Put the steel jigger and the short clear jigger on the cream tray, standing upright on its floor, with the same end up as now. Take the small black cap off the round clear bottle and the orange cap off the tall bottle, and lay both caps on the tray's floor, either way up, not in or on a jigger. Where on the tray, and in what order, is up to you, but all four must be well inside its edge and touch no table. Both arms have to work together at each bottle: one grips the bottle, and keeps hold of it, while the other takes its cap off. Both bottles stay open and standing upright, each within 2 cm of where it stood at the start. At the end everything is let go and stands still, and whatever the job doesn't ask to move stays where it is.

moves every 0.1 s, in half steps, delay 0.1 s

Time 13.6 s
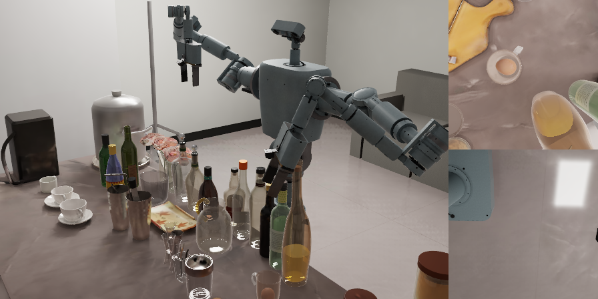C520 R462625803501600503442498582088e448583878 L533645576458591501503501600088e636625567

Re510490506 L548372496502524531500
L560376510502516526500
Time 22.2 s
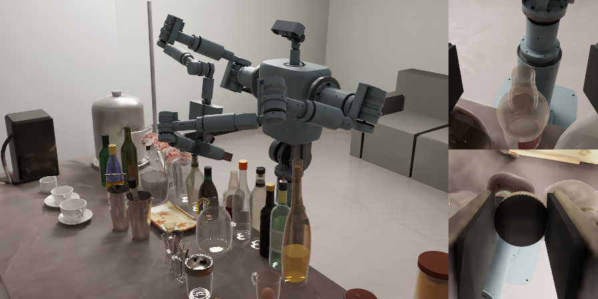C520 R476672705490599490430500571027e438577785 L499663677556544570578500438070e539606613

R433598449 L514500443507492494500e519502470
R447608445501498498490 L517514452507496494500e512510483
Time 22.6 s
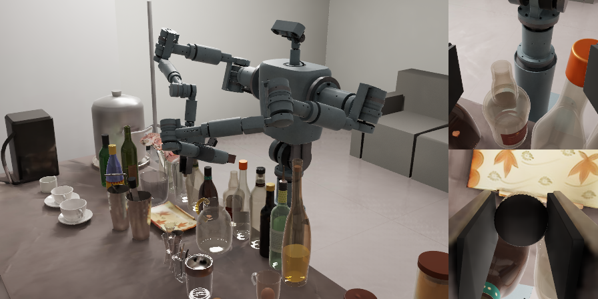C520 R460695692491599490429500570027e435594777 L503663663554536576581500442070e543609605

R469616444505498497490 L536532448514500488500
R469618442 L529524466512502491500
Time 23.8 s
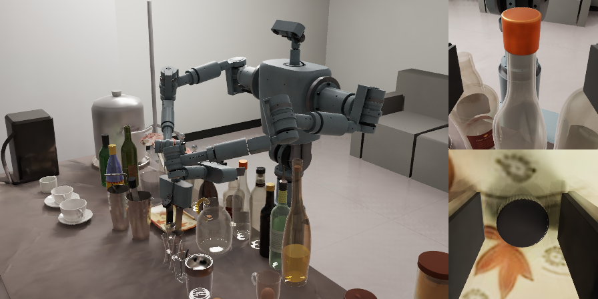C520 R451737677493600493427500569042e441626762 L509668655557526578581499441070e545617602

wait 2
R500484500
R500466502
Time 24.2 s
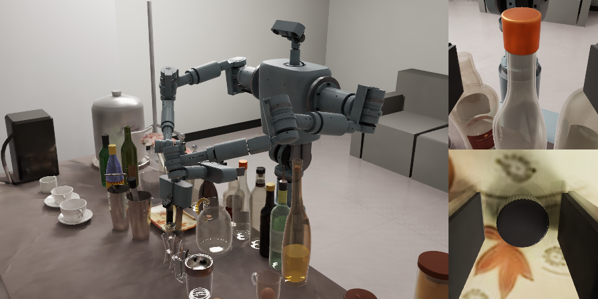C520 R452736677493600493427500568042e441625762 L509668655557526578581499441070e545617602

R513432501500498500500
R523406502499494502500
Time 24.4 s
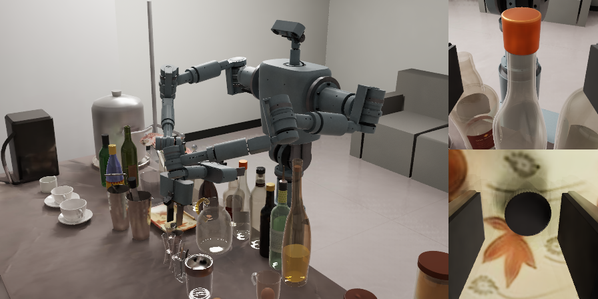C520 R453730677493600493427500568042e441621763 L509668655557526578581499441070e545617602

R540396502495490503500
R555390505495488503500
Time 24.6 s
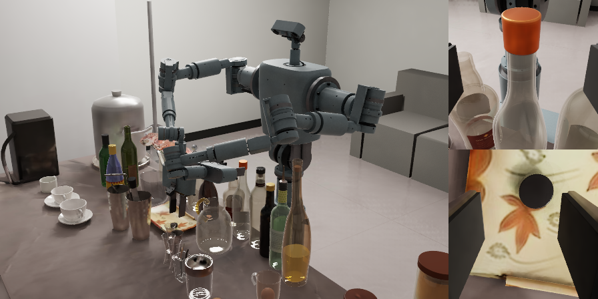C520 R458719677493599491424500565042e440614764 L509668655557526578581499441070e545617602

R561388505495486505510
R561388505493486506510
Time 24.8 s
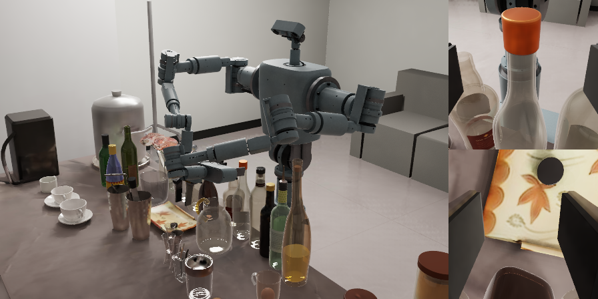C520 R463710678492599490422500563046e440608765 L509668655557526578581499441070e545617602

R563388505493484506500
R563390503493482506500
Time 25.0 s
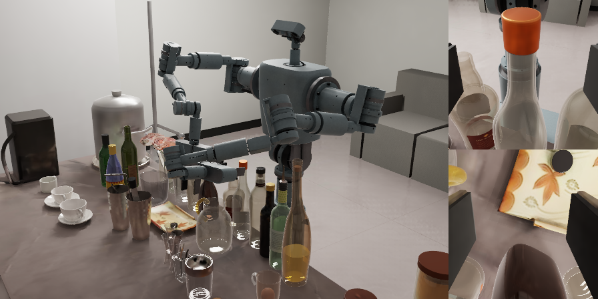C520 R471695679490599487418500557052e441598766 L509668655557526578581499441070e545617602

R565394498493480504500
R569394495493476504500
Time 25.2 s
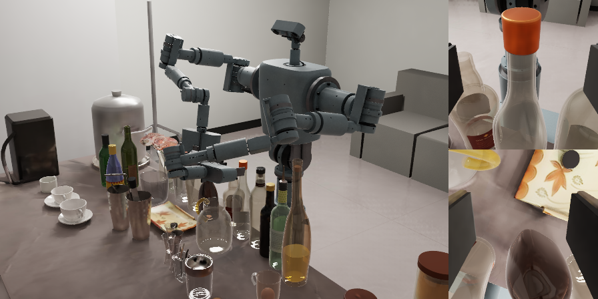C520 R478684679490598483414500551052e443591766 L509668655557526578581499441070e545617602

R562412493493476504500
R553432491493478504500
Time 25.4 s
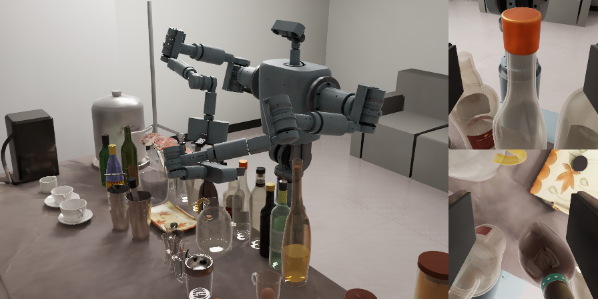C520 R485674678491597480410500543052e445586767 L509668655557526578581499441070e545617602

R547450488492480502500
R542458487494480501500
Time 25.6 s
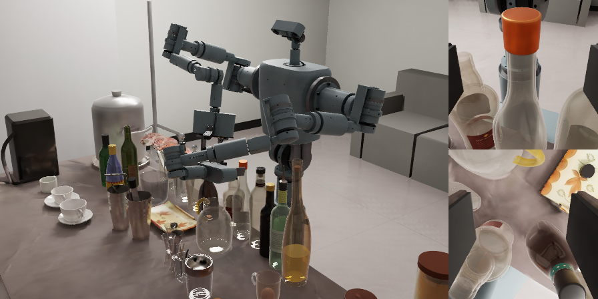C520 R490668677491597477407500536052e446583766 L509668655557526578581499441070e545617602

R563454480496478501500
R586448472494476501500
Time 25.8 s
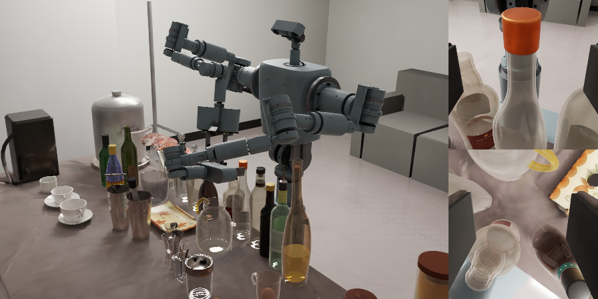C520 R496664676493597475404500528052e449581764 L509668655557526578581499441070e545617602

R597454469496480501500
R597464469498484500500
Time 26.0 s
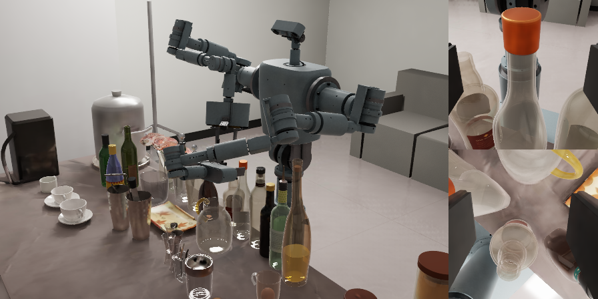C520 R504660673494596473403501522052e452579761 L509668655557526578581499441070e545617602

R573478477498490500500
R546490486500496500500
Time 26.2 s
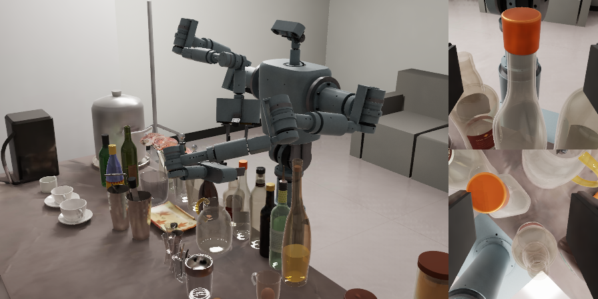C520 R516656670496596472401501516052e459578756 L509668655557526578581499441070e545617602

R523496492e514508482
R508498498e502510493
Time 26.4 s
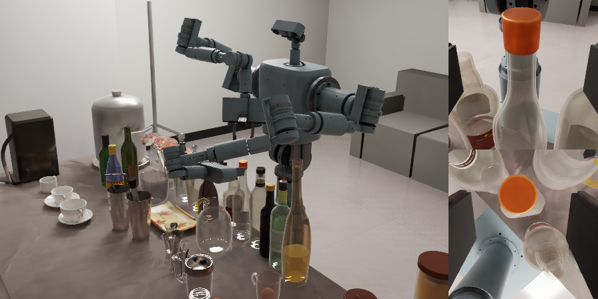C520 R517655669496596472401500516052e460578755 L509668655557526578581499441070e545617602

hold
hold
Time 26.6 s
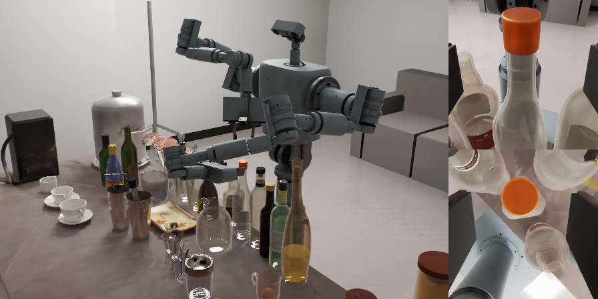C520 R517655669496596472401501516052e461578754 L509668655557526578581499441070e545617602

hold
R500506498 L504510507
R500514498 L510522514
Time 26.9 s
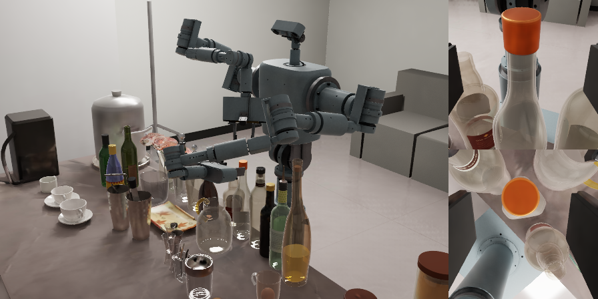C520 R517655669496596472401501516052e461578754 L509668655557526578581500441070e546617602

R501526496 L519538528
R500536494 L528552538
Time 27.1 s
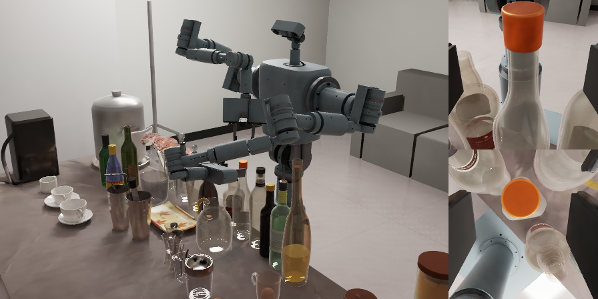C520 R517658668496596472401501516052e460580753 L511672658557527578581500441070e546618601

R500542492 L532544537
R500542492 L529528534
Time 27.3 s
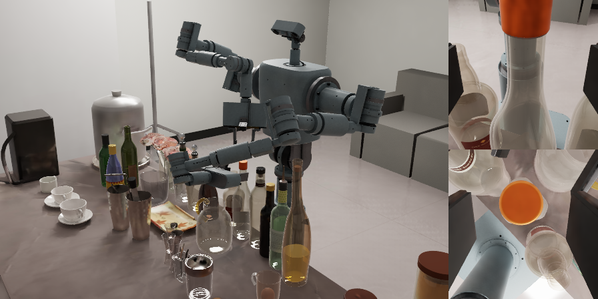C520 R517661667496596472401501516052e460581753 L514677662557526578581500441070e547618600

R500536494 L524518529
R500528494 L518510524
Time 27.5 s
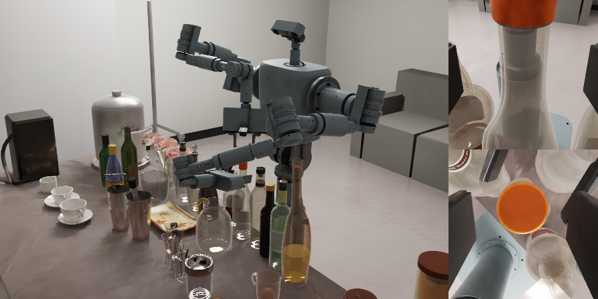C520 R518666666496596472401501516052e460584751 L517680666557526578581499441070e548618598

R499520494 L509504512500500500460
R499516496 L502500501500500500460
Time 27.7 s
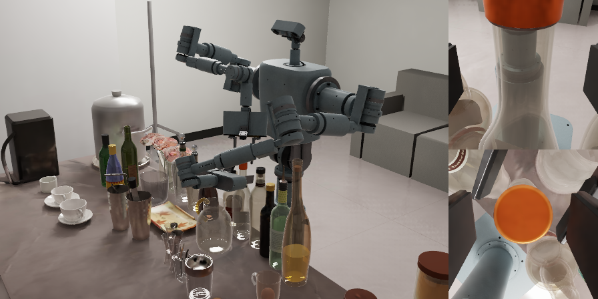C520 R518668666496596472401501516052e460585751 L518681667557526578581499441053e548617598

R500508498500500502461e497518495 L500500500500500500467
R500504500500500502461e497518495 L500500500500500500480
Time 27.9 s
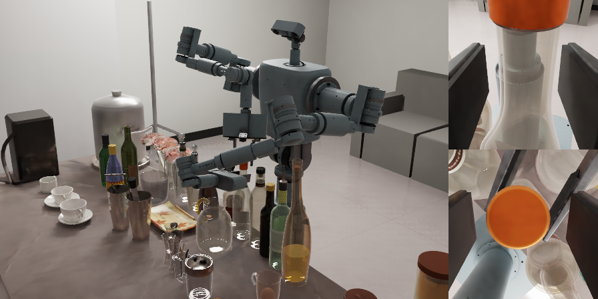C520 R517670666495596472401500516036e460586750 L518681667557526578581499441039e549617598

R504502499500498498477 L500498500500500500482
R500500500500498498484 L500500500500500500482
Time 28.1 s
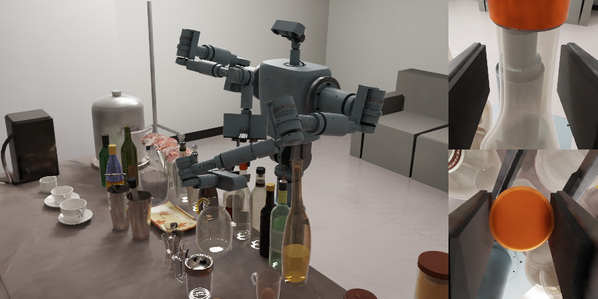C520 R518670665496596472401500516030e460588750 L518681667557526578581499441039e549617598

R500500500500500500484 L500500500500500500482
R502500500500500500484
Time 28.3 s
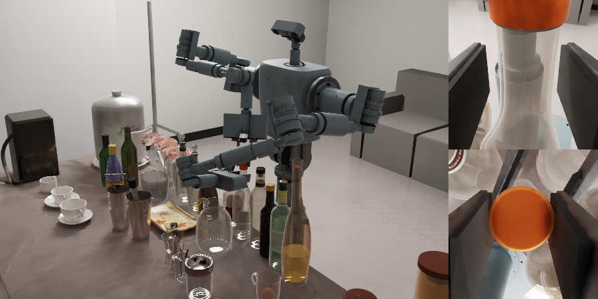C520 R518670665496596472401500515030e460588750 L518681667557526578581499441039e549617598

hold
R500500500500456500490
R502500500500414500490
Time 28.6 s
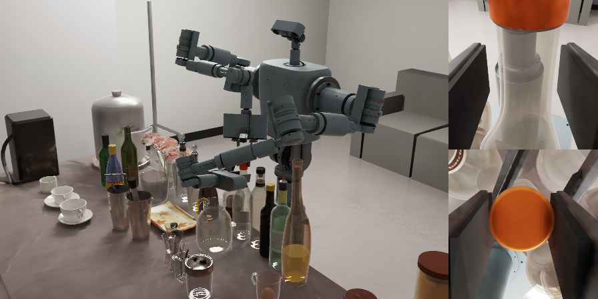C520 R518670665498596472400500508030e459589750 L518681667557526578581499441039e549617598

R500500500500402500490
R502500501500400498490
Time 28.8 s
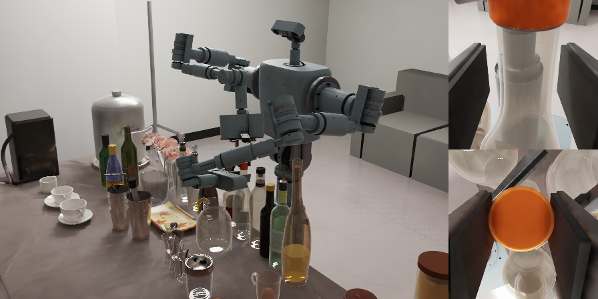C520 R518670665509596473407498463030e454595752 L518681667557526578580499441039e549617598

R502498501501404498490
R502498501501408498490
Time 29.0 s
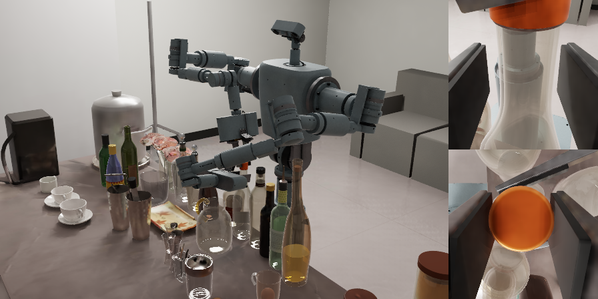C520 R517670666518596479428499431030e452600752 L518681668557526578581499441039e549617598

R502494500500418498490
R502490500500426498490
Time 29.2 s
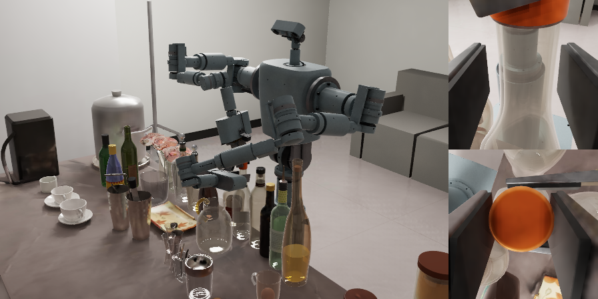C520 R517669666524596486454499411030e454603751 L518681668557526578581499441039e549617598

R504480499500448500490
R504472499502464500490
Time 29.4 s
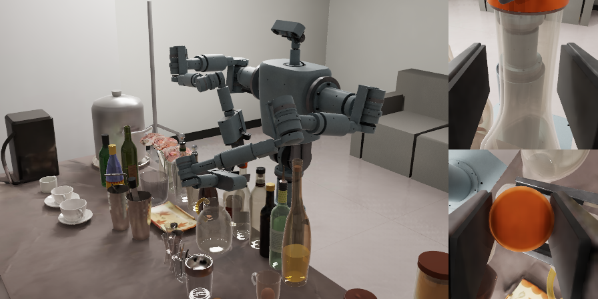C520 R517668666526596492474499404030e456604748 L518681668557526578581499441039e549617598

R502468500500482500490
R502464500
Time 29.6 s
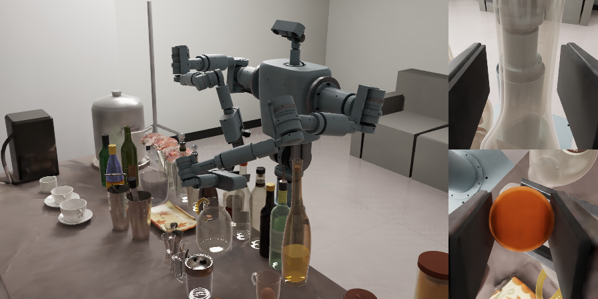C520 R517665666527596494481500402030e457603747 L518681668557526578581499441039e549617598

R500476500
R502492500
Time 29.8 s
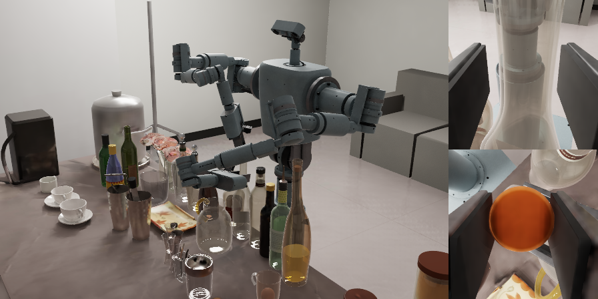C520 R518661666527596495482499402030e458601747 L518681668557526578581500441039e549617598

hold
hold
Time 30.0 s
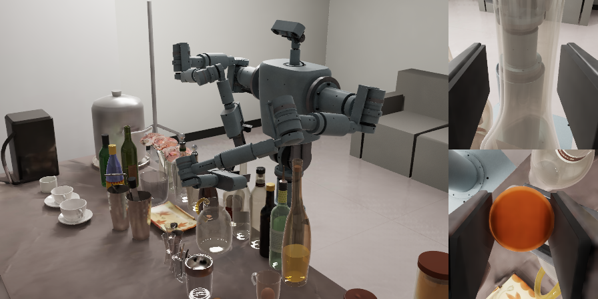C520 R518661666527596495482500402030e458601747 L518681668557526578581500441039e549617598

R494488508499504494490 L500500500500500500524
R487476514499510490490 L500500500500500500524
